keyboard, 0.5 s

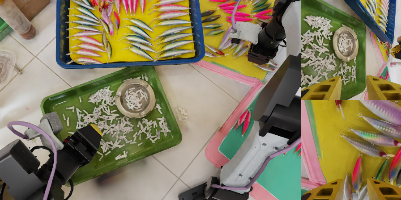R 311 723 316, -1 100 -2, 36 2 93, 27. L -137 611 69, 40 59 70, 61 -74 28, 29. Camera 768, 0 97 23, 100 0 0

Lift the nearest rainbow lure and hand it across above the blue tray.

R> d1 f13
